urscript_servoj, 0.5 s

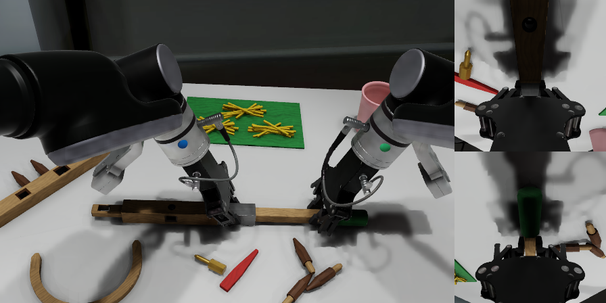R joints 89 24 -125 -56 -126 -12 -49, 521 -136 21, 1 34 -94, -100 4 0, 16. L joints -82 7 118 -43 126 -15 52, 524 -14 21, -2 -44 -90, 100 -4 -1, 23. Camera 89 35 577, 71 -6 -71, -3 -100 5
servoj([1.5492, 0.4109, -2.1880, -0.9832, -2.2022, -0.2026, -0.8606]) # right
rq_move(195) # right
servoj([-1.4227, 0.1184, 2.0677, -0.7564, 2.2037, -0.2641, 0.9156]) # left
rq_move(168) # left

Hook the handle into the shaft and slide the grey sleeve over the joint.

servoj([1.5496, 0.4138, -2.1879, -0.9860, -2.2001, -0.2044, -0.8558]) # right
rq_move(110) # right
servoj([-1.4225, 0.1281, 2.0649, -0.7731, 2.2112, -0.2636, 0.9011]) # left
rq_move(110) # left
